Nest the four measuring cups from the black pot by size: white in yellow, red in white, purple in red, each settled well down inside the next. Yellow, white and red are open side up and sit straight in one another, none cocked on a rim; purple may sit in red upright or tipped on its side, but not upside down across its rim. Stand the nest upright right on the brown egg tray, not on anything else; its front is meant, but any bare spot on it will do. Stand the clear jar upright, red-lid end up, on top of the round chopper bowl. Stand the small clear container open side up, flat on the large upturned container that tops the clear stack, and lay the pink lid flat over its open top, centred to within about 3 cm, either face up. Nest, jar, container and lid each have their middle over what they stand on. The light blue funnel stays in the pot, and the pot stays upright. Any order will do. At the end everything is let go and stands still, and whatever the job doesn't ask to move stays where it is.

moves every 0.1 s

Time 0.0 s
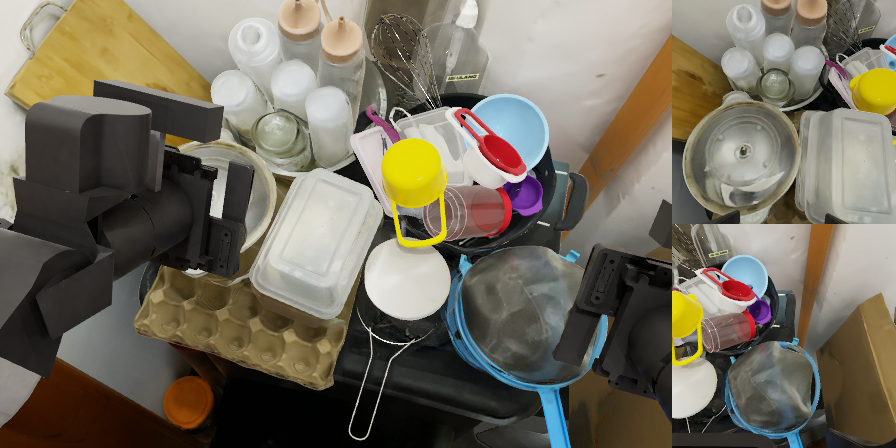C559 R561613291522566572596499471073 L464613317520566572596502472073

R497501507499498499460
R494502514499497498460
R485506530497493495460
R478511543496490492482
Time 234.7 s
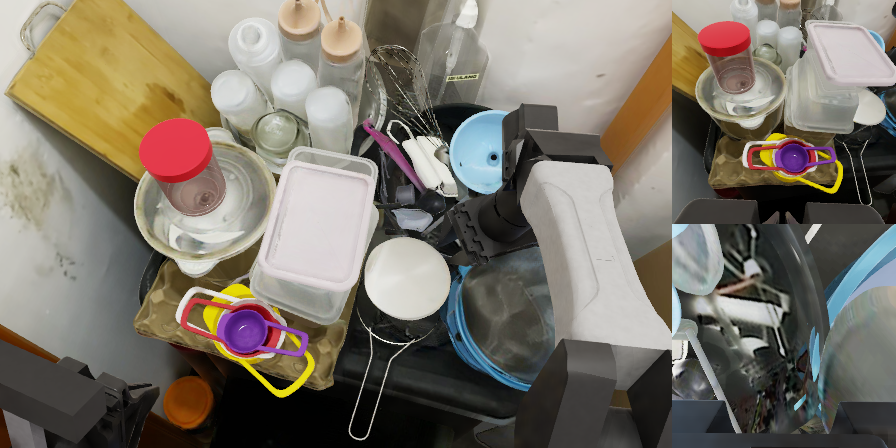C559 R534659333489598516531518407024 L454621278530550582594500466005

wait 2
R501501502
R501501504
R501501506
R501501508
R501505509
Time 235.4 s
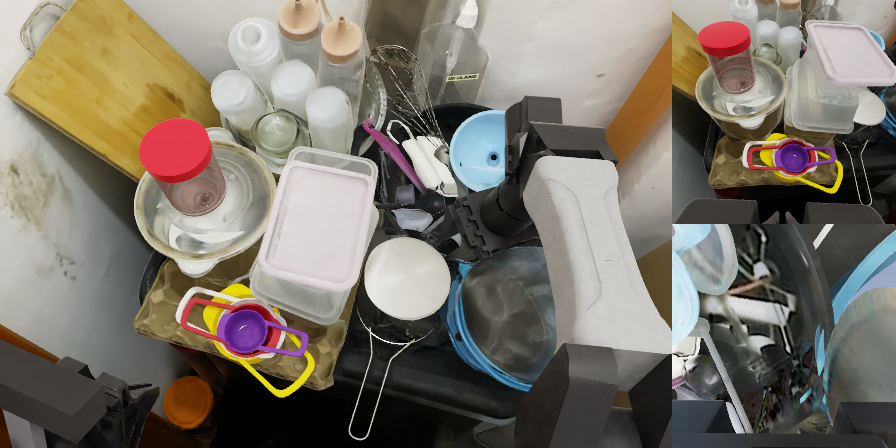C559 R534655334490598518531520407024 L454621278530550582594500466005

R501511507
R501517506497500500500
R501520505496500501500
R501520504496500501500
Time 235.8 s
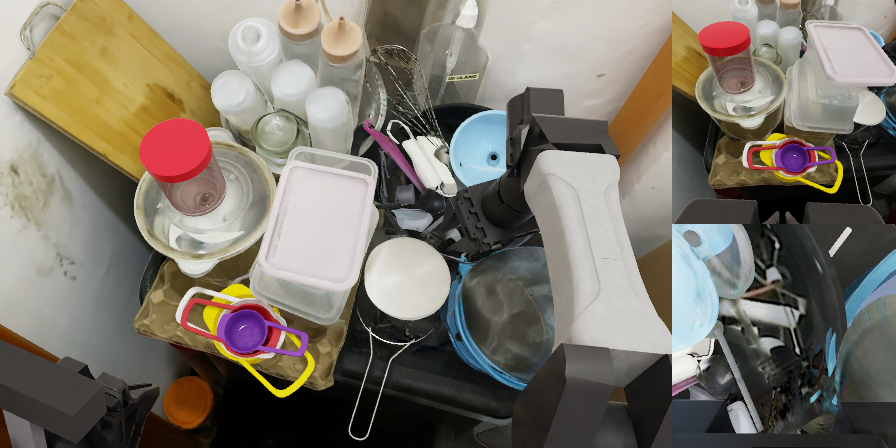C559 R535655336490598519531521408024 L454621278530550582594500466005

R501518505496500500500
R501516505496500500500
R501516505497500500500
R500517501496500500500
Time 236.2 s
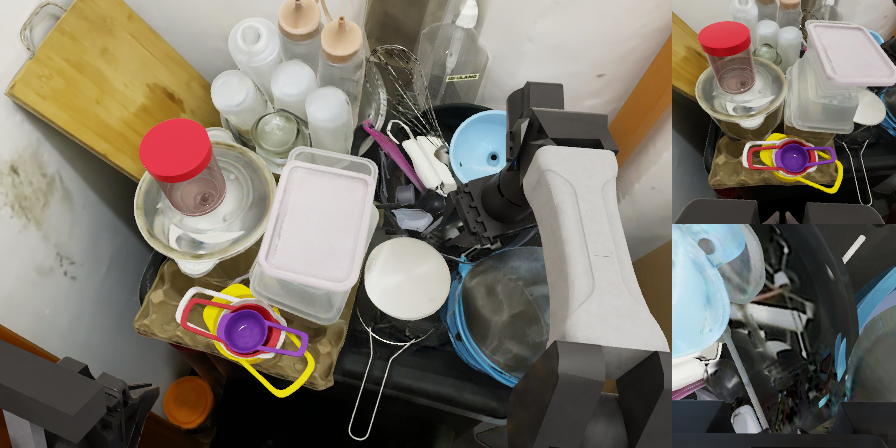C559 R535654338490598520531522408024 L454621278530550582594500466005

R500518499496500501500
R500518499496500501500
R500518501497500500500
R500518501497500500500
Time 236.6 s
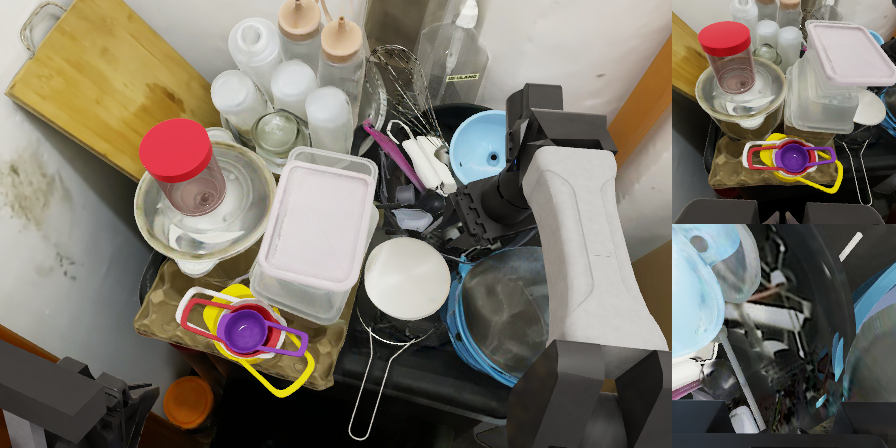C559 R535655337490598518531520407024 L454621278530550582594500466005

R500516501497500500500
R500510501
R500500500
R500500500
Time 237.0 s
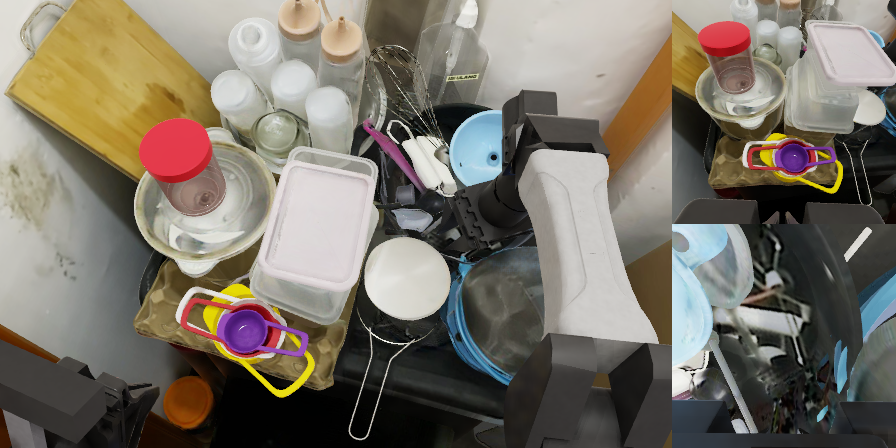C559 R535658338489598517531519407024 L454621278530550582594500466005

hold
hold
hold
hold
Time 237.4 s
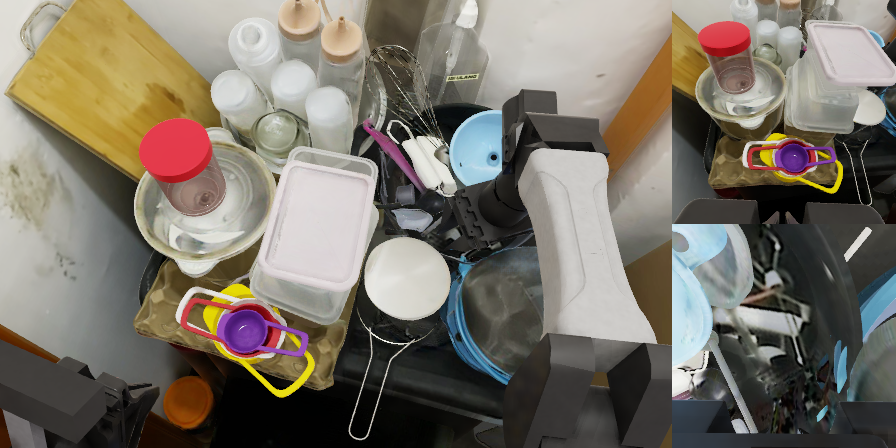C559 R535658338489598516531519407024 L454621278530550582594500466005

hold
R500497499
R499495498
R499493498
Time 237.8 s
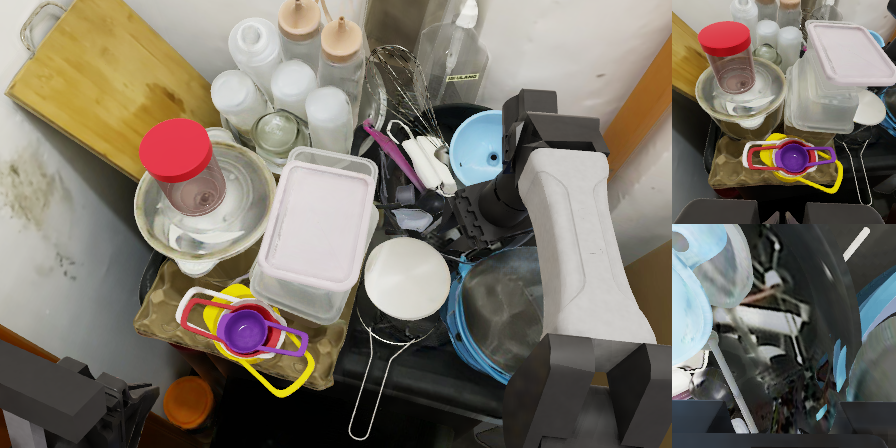C559 R535658338489598516531519407024 L454621278530550582594500466005

R499493495499502500500
R499492492497504500500
R499493493497504500500
R499493490495505500500
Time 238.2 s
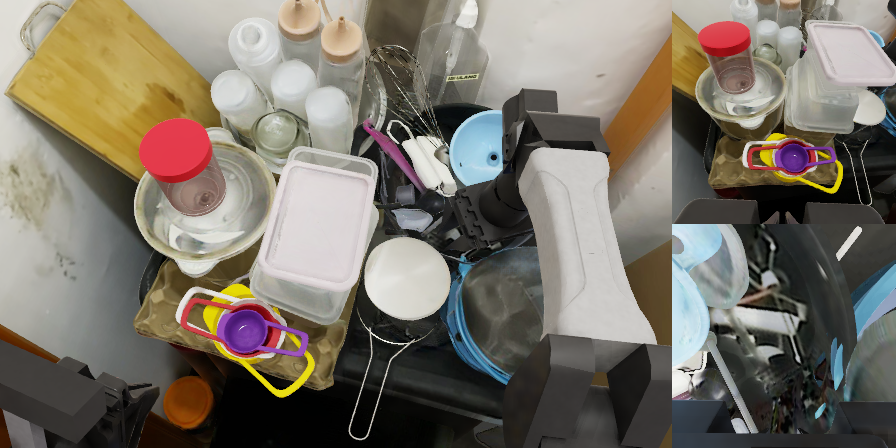C559 R535658337490598515529518406024 L454621278530550582594500466005

R498493487492506500500
R498494486492506500500
R498499487492505500500
R499505487492505500500
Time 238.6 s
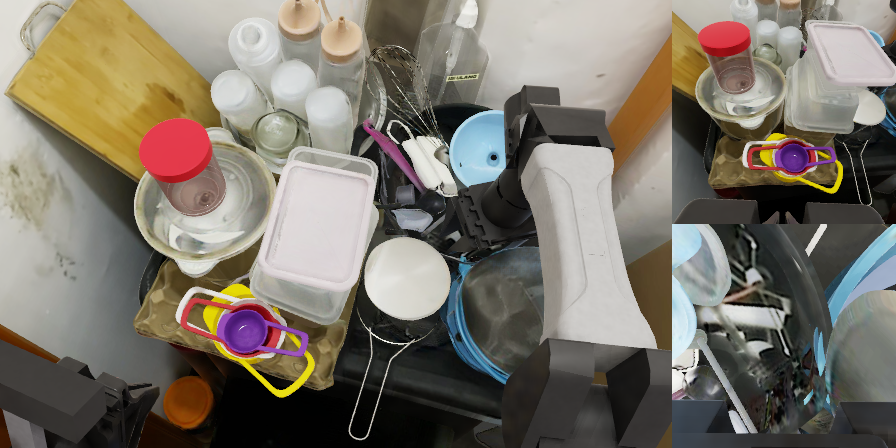C559 R535656335490599510525512404024 L454621278530550582594500466005

R499507492494504500500
R500508496497503500500
R500510496498502500500
R500512496
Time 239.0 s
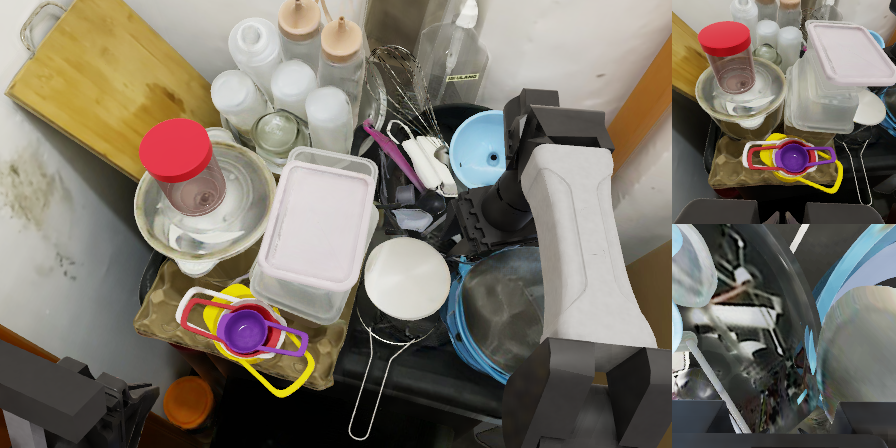C559 R535656334490599509523511403024 L454621278530550582594500466005

R500500500500500500500
hold
hold
hold
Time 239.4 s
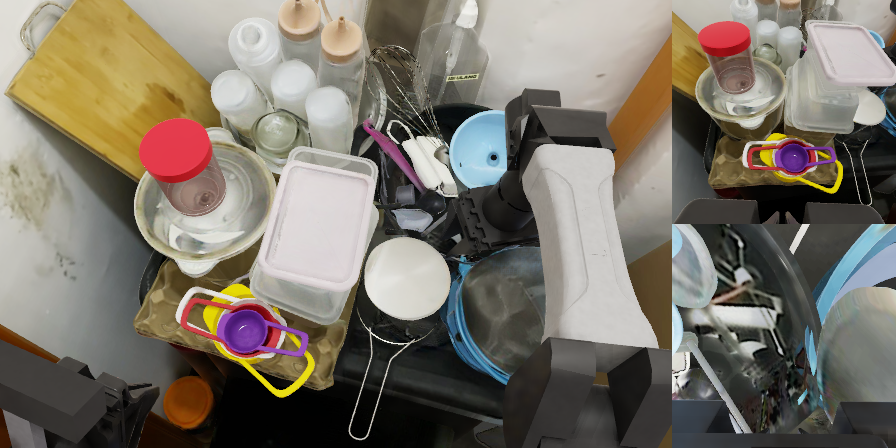C559 R535656334490599509523511403024 L454621278530550582594500466005

hold
hold
hold
hold
